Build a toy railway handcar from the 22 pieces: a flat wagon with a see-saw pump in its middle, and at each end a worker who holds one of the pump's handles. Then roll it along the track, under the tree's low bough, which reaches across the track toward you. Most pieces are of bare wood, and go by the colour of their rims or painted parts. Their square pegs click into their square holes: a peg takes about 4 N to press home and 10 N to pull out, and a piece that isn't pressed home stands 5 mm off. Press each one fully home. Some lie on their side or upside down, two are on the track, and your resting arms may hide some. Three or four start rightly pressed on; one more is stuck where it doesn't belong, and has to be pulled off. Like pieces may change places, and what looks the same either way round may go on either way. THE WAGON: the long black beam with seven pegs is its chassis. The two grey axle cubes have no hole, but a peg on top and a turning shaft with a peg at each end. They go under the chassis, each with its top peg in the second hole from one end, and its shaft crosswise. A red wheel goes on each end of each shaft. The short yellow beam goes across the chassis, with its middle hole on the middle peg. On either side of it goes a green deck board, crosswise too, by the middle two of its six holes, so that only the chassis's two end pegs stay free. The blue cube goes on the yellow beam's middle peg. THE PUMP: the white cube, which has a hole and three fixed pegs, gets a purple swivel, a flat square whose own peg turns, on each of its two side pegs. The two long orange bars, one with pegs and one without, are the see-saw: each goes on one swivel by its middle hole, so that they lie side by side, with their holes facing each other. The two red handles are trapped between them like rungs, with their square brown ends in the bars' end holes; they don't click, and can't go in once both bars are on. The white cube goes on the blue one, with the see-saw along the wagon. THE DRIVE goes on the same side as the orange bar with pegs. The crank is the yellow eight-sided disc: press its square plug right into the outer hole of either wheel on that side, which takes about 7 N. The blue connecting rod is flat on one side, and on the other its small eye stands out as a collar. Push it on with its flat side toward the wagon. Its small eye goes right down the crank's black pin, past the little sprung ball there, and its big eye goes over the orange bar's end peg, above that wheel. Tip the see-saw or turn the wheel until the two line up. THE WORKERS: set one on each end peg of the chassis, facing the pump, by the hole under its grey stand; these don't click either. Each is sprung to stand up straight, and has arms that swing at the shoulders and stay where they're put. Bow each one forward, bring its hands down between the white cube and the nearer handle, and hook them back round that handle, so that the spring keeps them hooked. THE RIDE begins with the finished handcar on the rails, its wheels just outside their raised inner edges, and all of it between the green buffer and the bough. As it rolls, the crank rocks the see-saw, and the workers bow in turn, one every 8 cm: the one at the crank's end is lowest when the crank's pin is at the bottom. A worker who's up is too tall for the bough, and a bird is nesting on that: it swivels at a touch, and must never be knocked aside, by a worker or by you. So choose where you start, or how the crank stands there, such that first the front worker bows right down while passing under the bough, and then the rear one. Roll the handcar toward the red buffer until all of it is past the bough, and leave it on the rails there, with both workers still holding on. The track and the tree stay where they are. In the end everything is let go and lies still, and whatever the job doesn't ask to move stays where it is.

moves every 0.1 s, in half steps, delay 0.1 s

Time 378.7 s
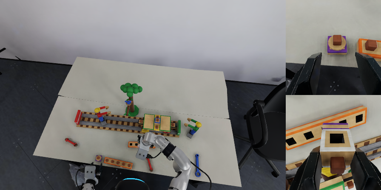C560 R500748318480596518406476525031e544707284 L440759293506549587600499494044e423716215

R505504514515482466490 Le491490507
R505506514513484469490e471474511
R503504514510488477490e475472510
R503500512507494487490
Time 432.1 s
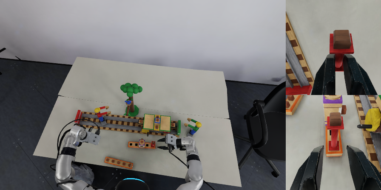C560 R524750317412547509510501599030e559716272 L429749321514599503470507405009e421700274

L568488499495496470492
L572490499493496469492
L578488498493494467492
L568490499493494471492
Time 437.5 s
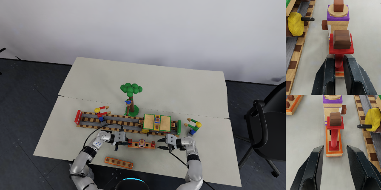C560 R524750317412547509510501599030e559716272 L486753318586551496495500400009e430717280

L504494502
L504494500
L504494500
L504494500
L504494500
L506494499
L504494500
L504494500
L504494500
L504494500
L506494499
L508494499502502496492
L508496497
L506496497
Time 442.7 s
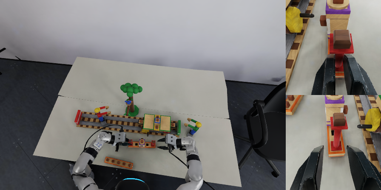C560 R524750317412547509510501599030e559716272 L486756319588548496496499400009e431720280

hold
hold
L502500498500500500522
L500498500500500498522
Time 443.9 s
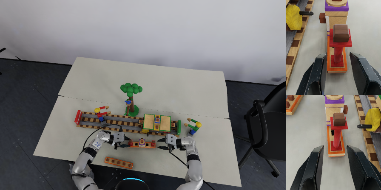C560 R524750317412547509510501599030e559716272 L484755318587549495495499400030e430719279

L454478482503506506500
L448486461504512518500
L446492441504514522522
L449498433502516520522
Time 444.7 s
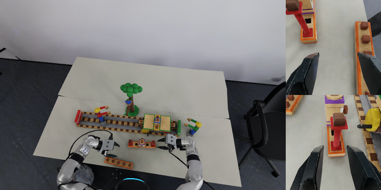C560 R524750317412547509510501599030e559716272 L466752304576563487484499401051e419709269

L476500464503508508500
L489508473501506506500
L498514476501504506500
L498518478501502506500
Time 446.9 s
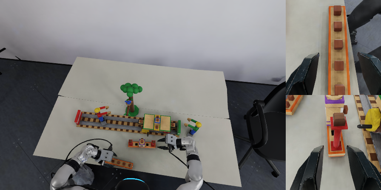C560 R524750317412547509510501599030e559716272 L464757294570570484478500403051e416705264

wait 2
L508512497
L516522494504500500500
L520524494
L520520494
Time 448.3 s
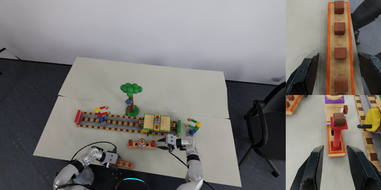C560 R524750317412547509510501599030e559716272 L469764293570570485478501402051e417710266

L506500497
L506500495
L506500495
L506500497
L506500497
L504500498
L504500498
L504500498
L504500498
L504500498
L504500498
L504500498500502498460
L504500498500502498460
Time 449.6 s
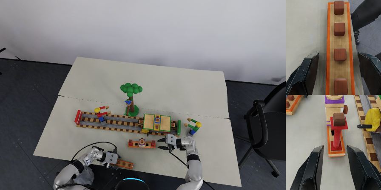C560 R524750317412547509510501599030e559716272 L469765293570570485478501402039e417710266

L502500498500500500462
L502500500500500500470
L502500500500500500470
L502500500500500500470
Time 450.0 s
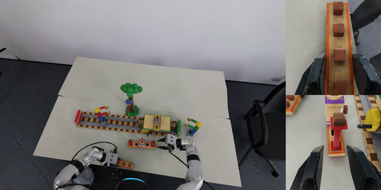C560 R524750317412547509510501599030e559715271 L469765292570570485478501402031e417710266

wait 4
R500498500502516504540 L502484498
R498496498505530510540 L500468498
R495492492505538514527 L511442507
R485484493508534517508 L522424518500496498490
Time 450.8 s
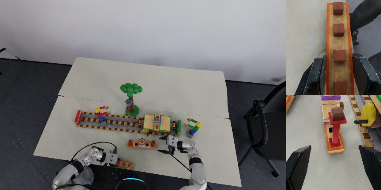C560 R525751316413545522524500597069e563714266 L469761292569571485478501403031e416707266

R487480495507528513500 L524428518
R487480495507526513500 L532438523498492498490
R491482495507528513500 L543446532498490498490
R493482493505530514500 L552446541498488498490
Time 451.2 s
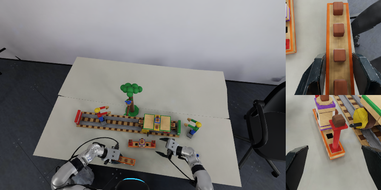C560 R524749315415539536539499592070e568712260 L474751296570571487480501402031e417704267

R494484497505520510500 L533464527498492498490
R494482497505518510500 L533468529498492500490
R495484494507522509500 L542466538498490500490
R497482490507528511500 L555456551500488498490
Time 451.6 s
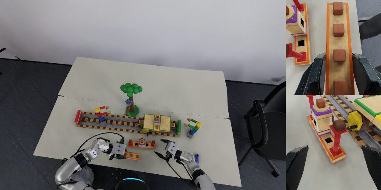C560 R523747314419535548551499586070e570711255 L481744301570570489484500401031e420704273

R495484492505520510500 L532472537498490500490
R493484495505520510500 L534474539498490500490
R497486494505522510500 L540472542500490500490
R497486490505522510500 L546470544500490498490
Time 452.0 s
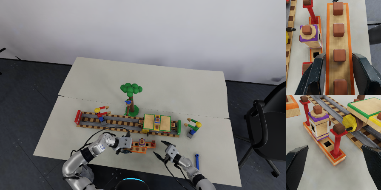C560 R523745312426529561564499577070e571709251 L491738308570570491488500401031e427705281

R497488492507518507500 L534478539500488500490
R495490492505516506500 L527490534500490500490
R497492492505514506500 L525500530500492500490
R497494490504512504500 L521504526500494500490
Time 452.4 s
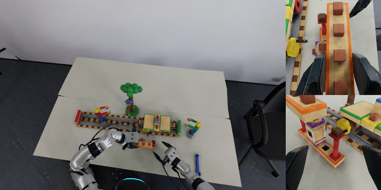C560 R523743311433524570572501569070e572709249 L497737313570571494493498400031e433705286

R497496492502510504500 L516502525502494500490
R497498492502508502500 L514500521504496498490
R497500492500508502500 L514498519
R497500490502508502500 L514496519504498498490
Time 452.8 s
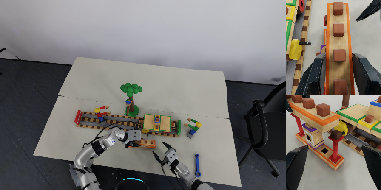C560 R523743311437522575577501564070e572709248 L499739315571571495495498400031e436706288

R497500490500506502500 L514498517
R497500492500504502500 L513496515504496500490
R497500492 L509492511
R499502492 L505490510
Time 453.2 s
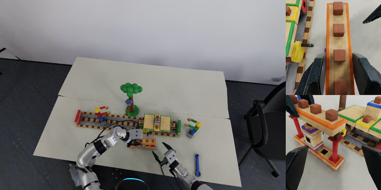C560 R523742311440520577579501561070e572709248 L501740317570571496497497400031e438707289

R497504492 L505490508
R497504494 L505490506
R497504494 L505488506
R497504494 L505488506
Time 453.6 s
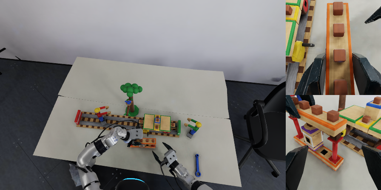C560 R523742311440520577579501561070e572709247 L501740317570571497498497400031e438706289

R497504492 L505488506
R497504492 L505488506
R497504492 L505488506
R497504494 L505490506
R497504494 L505490506
R497502494 L505490506
R498502496 L504490504
R498502496 L504490504
R500504496 L502490504
R500504496 L502490504
R500502496 L502490504
R500502496 L502490504
R498504496 L502492504
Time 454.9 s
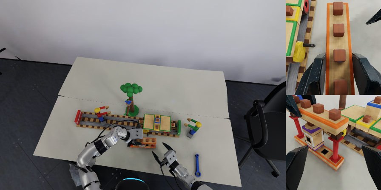C560 R523742310440520577579502561070e572709247 L501740317570571497498498400031e438706289

R498504496 L502494504
R498504496 L502494504
R498504496 L502494504
R498502496 L502494504
R500502496 L502494502
L502494502
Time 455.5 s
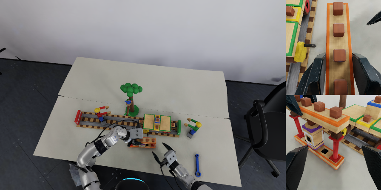C560 R523742310440521577579501561070e572709247 L501740318570571497498498400031e438706289

L502494502
L502494502
L502494502
L502494502
L504498504506502497490
L506502503510502497490
L506506503508502497490
L504508500
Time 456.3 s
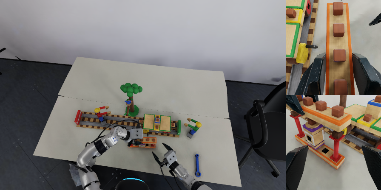C560 R523742310440521577579502561070e572709247 L501740318571571499497501400031e438707289

L502504500
hold
hold
hold
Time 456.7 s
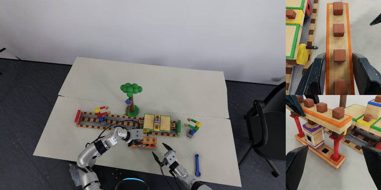C560 R523742310440521577579502561070e572709247 L502740318571570499497502400031e438707289

L502506500
L502512500
L502512500
L498512502
L498514500
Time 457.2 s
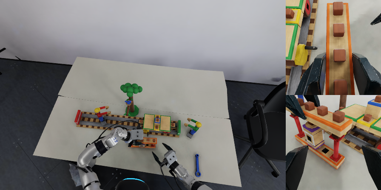C560 R523742310440521577579502561070e572709247 L502741318571570499497502400031e438708289

L498518500
L500514500
L500508500
hold
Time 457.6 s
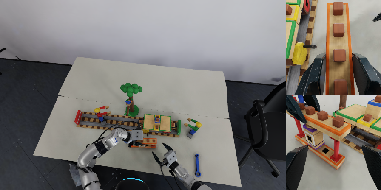C560 R523742310440521577579502561070e572709247 L502743318571570499497503400031e438709288

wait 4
L498512500496498500490
L496518498496498502490
L494518499
L491522495494498505490
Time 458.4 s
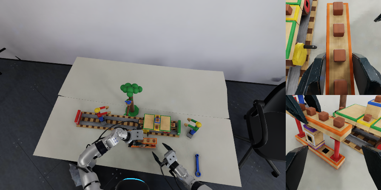C560 R523742310440521577579502561070e572709247 L502744318572570499497502400031e439709288

L489524495495498507490
L489524495493496507490
L487528493493496509490
L483534492491496509490
L485534491491496509490
L485532493493496509490
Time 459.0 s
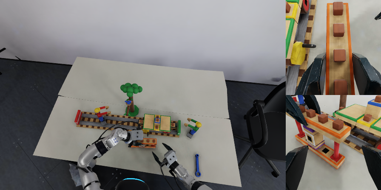C560 R523742310440521577579502561070e572709247 L502745318572570499497502400031e438710288

L485530493491496509490
L485530493491496509490
L485530493493496509490
L487530493493496509490
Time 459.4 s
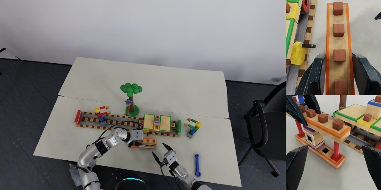C560 R523742310440521577579502562070e572709247 L502745318572570499496502400031e438710288

L487530493493496509490
L485532493493496509490
L485530493493496509490
L485530493493496509490
L485530493493496509490
L487530493493496509490
L485530493493496509490
L485530493493496509490
L487530493493496509490
L485530493493496509490
R496490500497490490482 L496512496498498504490
R494480503492480481482 L504492502502500498490
R488470505487474473489 L502494502502500500520
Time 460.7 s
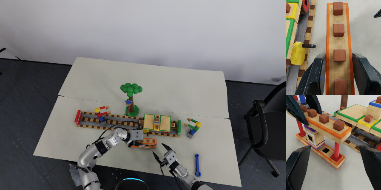C560 R522741310438523575576499564058e572707247 L502745318572570499496502400031e439710288

R485468508483474473500 L502498500500500500520
R481468508481472474500 L500498500500500500517
R481472508481472474500
R481476510481474472500
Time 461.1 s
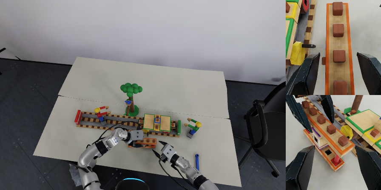C560 R519735311431539561563491577053e572699250 L502745318571570499497502400049e439710288

R481478512481474472500
R479484514481474472500 L490488501
R481488516481476472500 L480478502
R481494516483476470500 L474470501
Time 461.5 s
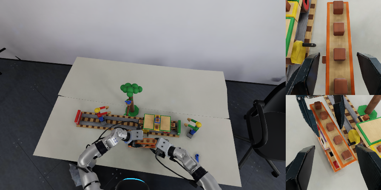C560 R514730313429558541543490590053e569697258 L500744319571571499497502400049e438709288

R484496518485476469500 L476468498
R484504518483474470500 L478468496
R486510519483476470500 L478468496
R482518520485476469500 L470452499501490486511
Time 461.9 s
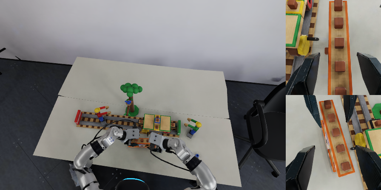C560 R509730316435573522525493597053e563696269 L496739319571571500497502400049e433706286

R482524520487476469500 L462436502503480472511
R478538518487476471500 L448436503503476466506
R476546518489478473500 L442444502504480463500
R479538516494484480500 L452456503505486471500
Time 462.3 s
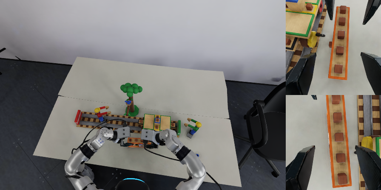C560 R503737317446584505508499600053e555696278 L486731319580559510511502401060e425705279

R491516513499492488500 L450470505507484471500
R499500510 L448482505505484473500
R497492506 L442490506505484473500
R495490507 L469484507506492481500
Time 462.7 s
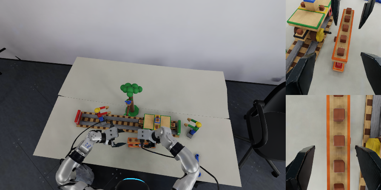C560 R503740318450587502505501600053e551697281 L476730320586547519521501402060e419705271

R495490507 L475494506505492485500
R493490507 L476504504503492488500
R492490505 L470512505503490488500
R492490505 L475506506505490487500
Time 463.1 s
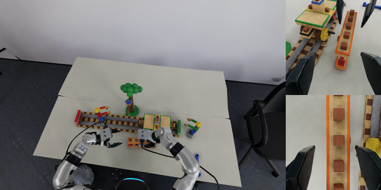C560 R503740318450587502505501600053e551697281 L473731320588541522524500403060e417706268

R494488505 L478502506503492490500
R495488507 L480502506503492492500
R495490507 L480502504501494492500e497514488
R495490507 L482504504501494492500
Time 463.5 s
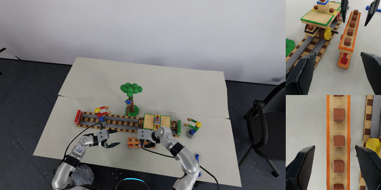C560 R503740318450587502504501600053e551697281 L470733320590535527529499404060e416708266

R494488505 L482502506501494494500
R494488505 L486500503502496498500
R495490507 L492502501
R495490507 L496500500
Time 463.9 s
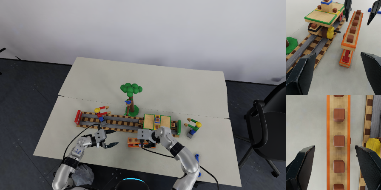C560 R503740318450587502504501600052e551697281 L468733321590533529531499405060e416709265

R495488507 L496500500
R494488505 L496500500
R495490507 L496500500
R495490507 L496500500
R495488507 L496500500
R494488505
R494488505
R495490507
